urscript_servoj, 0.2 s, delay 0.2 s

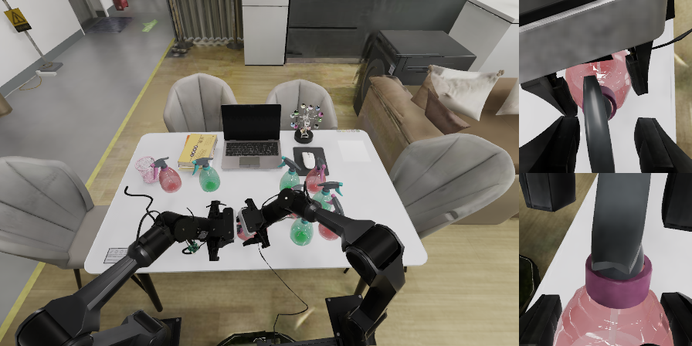R joints 32 100 -69 51 45 -108, 263 35 142, -2 68 -73, 91 31 26, 65. L joints -35 75 -58 -16 48 68, 233 73 204, 34 -49 -80, -91 2 -41, 37. Camera -115 0 864, 66 -3 -75, -5 -100 0
servoj([0.5648, 1.7417, -1.1958, 0.8850, 0.7872, -1.8865]) # right
rq_move(71) # right
servoj([-0.6157, 1.3109, -1.0126, -0.2829, 0.8307, 1.1786]) # left
rq_move(150) # left

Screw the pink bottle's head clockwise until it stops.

servoj([0.5651, 1.7393, -1.1917, 0.8879, 0.7689, -1.8770]) # right
rq_move(129) # right
servoj([-0.6049, 1.3069, -1.0177, -0.3088, 0.8143, 1.1395]) # left
rq_move(148) # left
